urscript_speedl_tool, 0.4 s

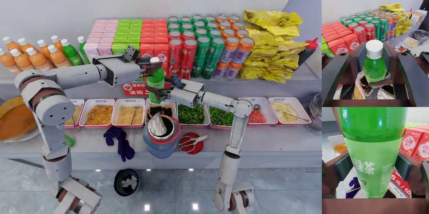R -32 420 386, -80 25 54, 56 1 83, 60. L -23 317 378, 60 43 68, 75 0 -66, 28. Base. Camera 882, -1 84 54, 100 1 0

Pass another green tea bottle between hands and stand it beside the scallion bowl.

speedl(in_tool([-0.022, 0.001, 0.010, 0.00, -0.04, 0.00]), a=5) # right
rq_move(193) # right
speedl(in_tool([0.011, 0.004, -0.006, 0.00, 0.03, 0.00]), a=5) # left
rq_move(102) # left
set_base([0.000, 0.000, 0.000])
